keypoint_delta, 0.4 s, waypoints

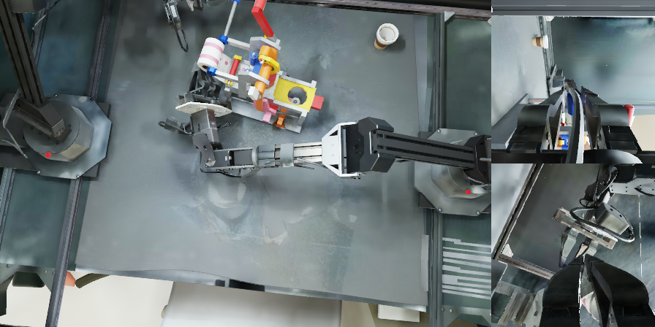R -97 799 377, -18 -5 98, -55 -83 -15, 0. L -15 754 530, 97 0 -24, 0 -100 0, 15. Camera 919, 1 98 19, 100 -1 0

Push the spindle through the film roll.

R505488498495488499493490497 L508499489497516490497487490
